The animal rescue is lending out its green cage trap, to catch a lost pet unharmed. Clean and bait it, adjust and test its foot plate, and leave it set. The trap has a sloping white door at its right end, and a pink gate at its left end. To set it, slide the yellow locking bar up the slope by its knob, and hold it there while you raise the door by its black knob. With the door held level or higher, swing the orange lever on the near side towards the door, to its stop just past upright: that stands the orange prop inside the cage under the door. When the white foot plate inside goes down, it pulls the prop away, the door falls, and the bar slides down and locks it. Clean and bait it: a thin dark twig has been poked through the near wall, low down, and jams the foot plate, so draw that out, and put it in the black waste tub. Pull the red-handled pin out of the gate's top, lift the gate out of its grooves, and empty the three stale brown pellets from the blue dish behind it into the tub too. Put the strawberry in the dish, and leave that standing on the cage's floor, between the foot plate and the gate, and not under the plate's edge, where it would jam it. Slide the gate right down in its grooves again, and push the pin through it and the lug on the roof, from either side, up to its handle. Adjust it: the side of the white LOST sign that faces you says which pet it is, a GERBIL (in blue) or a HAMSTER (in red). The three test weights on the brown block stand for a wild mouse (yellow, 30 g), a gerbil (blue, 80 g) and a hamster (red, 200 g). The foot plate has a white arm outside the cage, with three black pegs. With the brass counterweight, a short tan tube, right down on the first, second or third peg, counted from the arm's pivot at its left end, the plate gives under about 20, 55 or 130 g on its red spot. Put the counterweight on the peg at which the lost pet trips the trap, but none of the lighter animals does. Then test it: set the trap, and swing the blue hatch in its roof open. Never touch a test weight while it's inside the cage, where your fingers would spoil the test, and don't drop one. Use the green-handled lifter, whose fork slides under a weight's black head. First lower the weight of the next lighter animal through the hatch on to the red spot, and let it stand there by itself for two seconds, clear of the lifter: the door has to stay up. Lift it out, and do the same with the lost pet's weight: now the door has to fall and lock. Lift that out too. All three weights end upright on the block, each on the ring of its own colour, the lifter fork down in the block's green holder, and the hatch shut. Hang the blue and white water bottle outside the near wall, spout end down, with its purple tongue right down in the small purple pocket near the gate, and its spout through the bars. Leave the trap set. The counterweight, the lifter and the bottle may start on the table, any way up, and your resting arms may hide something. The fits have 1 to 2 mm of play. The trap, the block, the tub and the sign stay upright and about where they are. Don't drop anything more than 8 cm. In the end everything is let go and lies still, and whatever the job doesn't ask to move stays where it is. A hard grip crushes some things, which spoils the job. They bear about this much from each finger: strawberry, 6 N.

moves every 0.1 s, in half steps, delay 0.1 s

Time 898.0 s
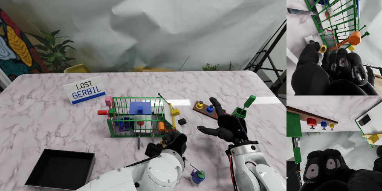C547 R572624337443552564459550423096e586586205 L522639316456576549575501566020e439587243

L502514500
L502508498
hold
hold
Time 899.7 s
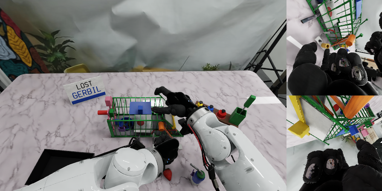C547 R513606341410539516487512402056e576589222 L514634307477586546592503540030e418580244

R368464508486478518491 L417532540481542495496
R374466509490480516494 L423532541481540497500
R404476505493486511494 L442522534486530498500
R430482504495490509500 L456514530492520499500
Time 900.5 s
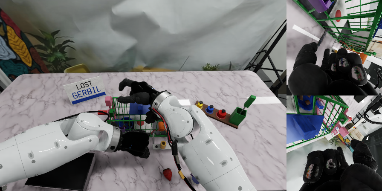C547 R482598343404526497503500400041e561589235 L497642314499594534600500502029e406568253

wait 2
L501514508
L500530514
L500540516
L502540514
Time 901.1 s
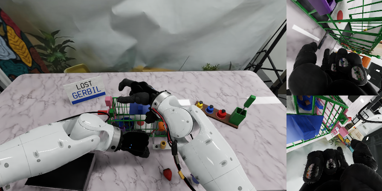C547 R482598343404526497503500400041e561589235 L497645316500594534600500502029e408568254

L503526508500502500472
L502510502500502500472
L500500500
hold
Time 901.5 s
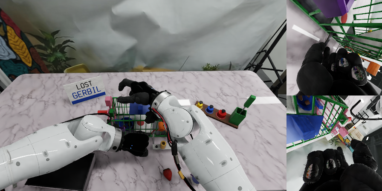C547 R482598343404526497503500400041e561589235 L498649317500594534600500501004e411570255

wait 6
L500504500
L500510500
L499510494
L502506486
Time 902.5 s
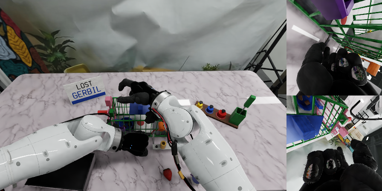C547 R482598343404526497503500400041e561589235 L497650318500594535600500501004e412570255

L500500500
L500500500
hold
hold
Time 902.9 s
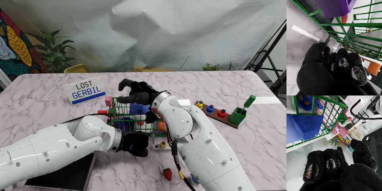C547 R482598343404526497503500400041e561589235 L498650317500594535600500501004e412570255

hold
L502508498
L502512498
L501510492
L500500500
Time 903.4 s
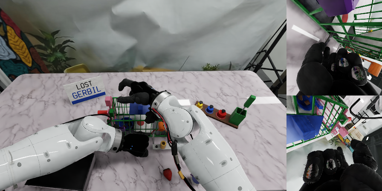C547 R482598343404526497503500400041e561589235 L498650317500594535600500501004e412570255

L500500500
hold
hold
hold
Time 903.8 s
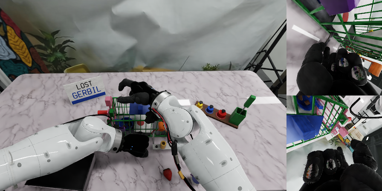C547 R482598343404526497503500400041e561589235 L498650317500594534600500501004e412570254

L500506500
L500510500
L500500500
hold
hold
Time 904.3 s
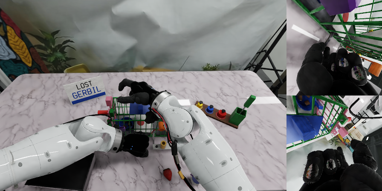C547 R482598343404526497503500400041e561589235 L498650317500594534600499501004e412570255

hold
hold
L499500492
L498498488
L500500486
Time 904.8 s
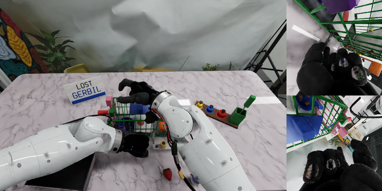C547 R482598343404526497503500400041e561589235 L498650316500594534600500501004e412570254

L500500488
L500500486
L500500486
L499500492
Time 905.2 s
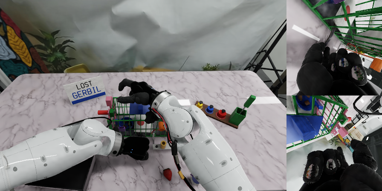C547 R482598343404526497503500400041e561589235 L498650314500594534600500501004e410570253

hold
hold
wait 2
L502498469
L501498437
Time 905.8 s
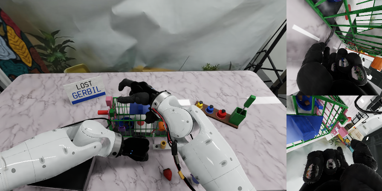C547 R482598343404526497503500400041e561589235 L498650313500594535600500501004e409570252

L502496415
L500496409
L501492417
L500490427
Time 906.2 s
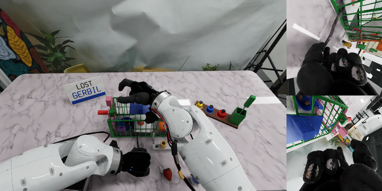C547 R482598343404526497503500400041e561589235 L499649298500594535600500501004e403571246

L498492460
L498498482
hold
hold
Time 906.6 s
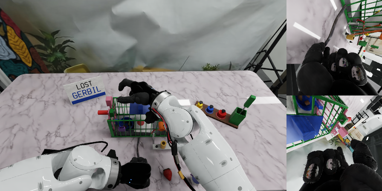C547 R482598343404526497503500400041e561589235 L499647291500594534600500501004e399570242

L501492496496488501499
L501484492494478503499
L502470484491464507499
L498464482487454510499
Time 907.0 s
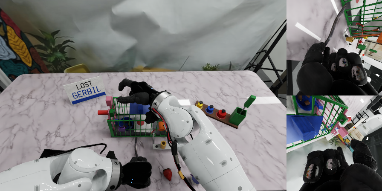C547 R482598343404526497503500400041e561589235 L498645290493595531599503513004e399571239

L494458483487450506499
L488460487489448506499
L479464493487448506499
L475466495486448504499
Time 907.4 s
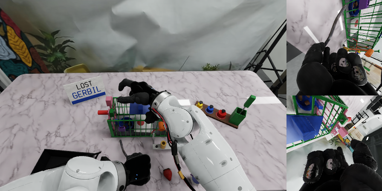C547 R482598343404526497503500400041e561589235 L494638289477596517587512548004e399575233

L465466507488446504499
L459466508488446502499
L447468513488446500499
L439472514488446498499
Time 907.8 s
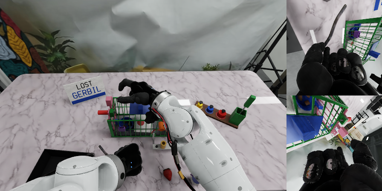C547 R482598343404526497503500400041e561589235 L485632290471596497562521576004e401578228

L430474518487446496499
L422476517485446496499
L411478516485446494499
L407478515486446490499
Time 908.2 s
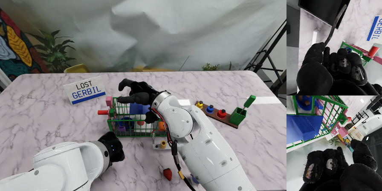C547 R482598343404526497503500400041e561589235 L470627292479595477530529591004e399578224

L398480508486446486499
L395482502486448484499
L405494497488456486499
L418506493492464487499
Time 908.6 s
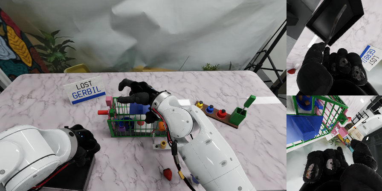C547 R482598343404526497503500400041e561589235 L452624293501593463500537593004e392573218

L450536491495478493499
L473560494496490499499
L493564493
L499558496
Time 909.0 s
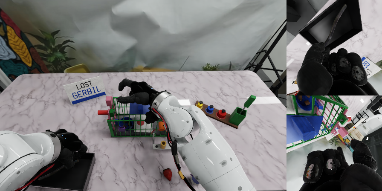C547 R482598343404526497503500400041e561589235 L444630292511592461490540591004e389570213

L501534496498500500525
L501514496498500500525
L502502500500500500517
hold
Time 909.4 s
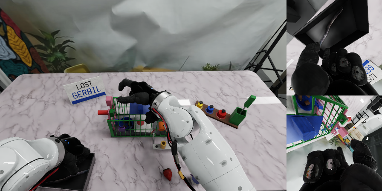C547 R482598343404526497503500400041e561589235 L444636292511591461490540591022e390571212

hold
hold
hold
hold
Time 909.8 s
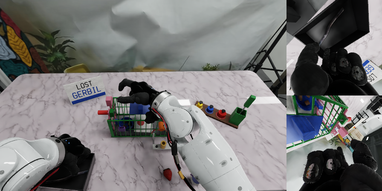C547 R482598343404526497503500400041e561589235 L444636292511591461490541591023e390571212

hold
hold
hold
L499476504
L497452508
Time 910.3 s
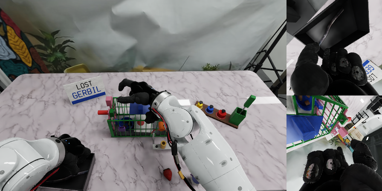C547 R482598343404526497503500400041e561589235 L444636292511591460490541591023e390571212

L497436521508500497500
L497436525511502494500
L502452530523504491500
L507468537532506485500
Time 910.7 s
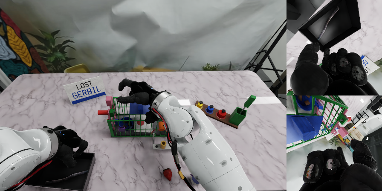C547 R482598343404526497503500400041e561589235 L444625296514593465492536593023e388569212

L509482535538506483500
L509484539542506480500
L511488537544508480505
L509490539544506480505
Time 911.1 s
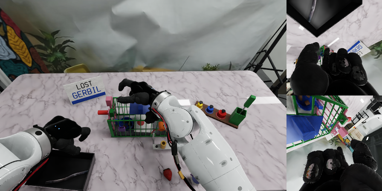C547 R482598343404526497503500400041e561589235 L448619305526596494500507600024e386566206

L509492539541506478505
L510490541543506476500
L510490543543506478500
L512492545543506478500
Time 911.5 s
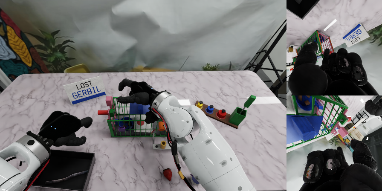C547 R482598343404526497503500400041e561589235 L450615315541588523504473596028e389569201

L515490548543506476500
L513488551543506476500
L513488549541504478505
L513488547538504481505
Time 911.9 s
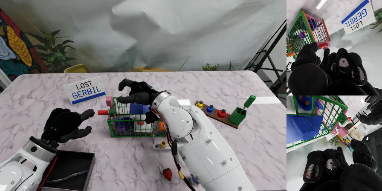C547 R482598343404526497503500400041e561589235 L453613324556569546502444582029e397577203

L511492535526504486500
L506494527517502490500
L502496514509500495500
L501498506
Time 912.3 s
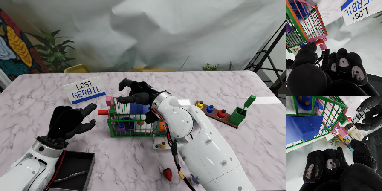C547 R482598343404526497503500400041e561589235 L455611329563555555498430572032e404583209

hold
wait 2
L507506509
L516512516
L521514519
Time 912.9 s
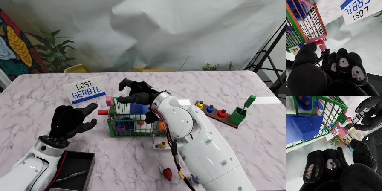C547 R482598343404526497503500400041e561589235 L456612331563554556498430571032e406584211

L521514519
L519514520500500498500
L519514518
L512506511500500498473
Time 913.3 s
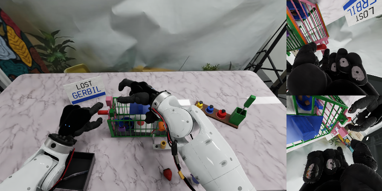C547 R482598343404526497503500400041e561589235 L460615334563554556498430571032e409586215

L505502505500500498473
L500500502500500500490
hold
hold
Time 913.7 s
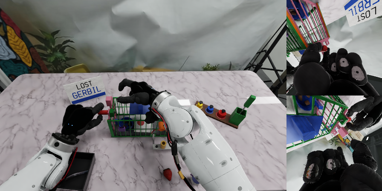C547 R482598343404526497503500400041e561589235 L461616335563554556497430571014e410587216

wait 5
R486508502 L478500499
R470514504 L453500498
R462516503 L437500499498502500490
R466512505 L439504496496502503490
R482508502 L456514490487512512490
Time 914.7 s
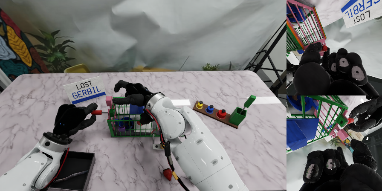C547 R477601344404526497503500400041e558589236 L453616335564554554498431572014e407585216

R492502501 L471522482476520517490
L485530478469528522490
L497536476465532525490
L505544477463534525490
